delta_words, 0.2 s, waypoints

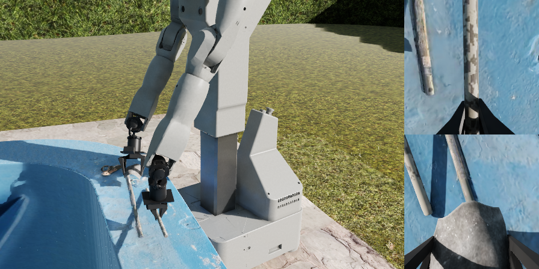R -295 820 1770, -2 87 -48, -100 2 7, 70. L -154 816 1401, -4 98 19, 97 0 23, 13. Base. Camera 884, 0 34 94, 100 0 0

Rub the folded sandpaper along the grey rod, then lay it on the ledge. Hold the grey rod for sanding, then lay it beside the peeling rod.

R left 19 away 20 tipaway 1 cw 3 close 6 L right 2 down 1 near 1 tipnear 1 close 13 B500500500
